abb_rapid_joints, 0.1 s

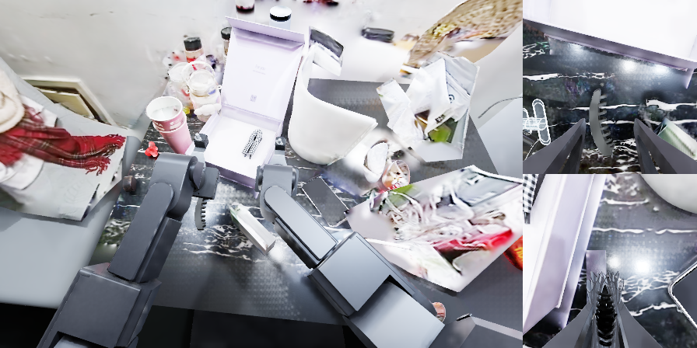R joints -13 -5 40 -78 -4 -47 66, 524 -20 38, 43 -6 -90, -12 -99 0, 19. L joints 5 -12 -18 100 11 10 -86, 486 168 85, 27 -5 -96, -16 -99 0, 49. Torso joints 27. Base. Camera 219 25 614, 50 0 -87, -1 -100 0
T_ROB_R: MoveAbsJ [-13.4,-4.6,40.2,-77.6,-4.0,-47.3,65.7], vmax, fine, tool0;
T_ROB_R: g_MoveTo 19.1;
T_ROB_L: MoveAbsJ [5.3,-11.6,-18.1,100.3,10.9,10.4,-85.8], vmax, fine, tool0;
T_ROB_L: g_MoveTo 48.7;
Set_torso [26.7];
Set_base [0.0,0.0,0.0];

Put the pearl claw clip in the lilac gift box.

T_ROB_R: MoveAbsJ [-13.6,-4.3,40.4,-77.6,-4.3,-47.4,65.7], vmax, fine, tool0;
T_ROB_R: g_MoveTo 8.7;
T_ROB_L: MoveAbsJ [2.3,-14.1,-18.1,103.2,11.6,12.3,-84.4], vmax, fine, tool0;
T_ROB_L: g_MoveTo 50.6;
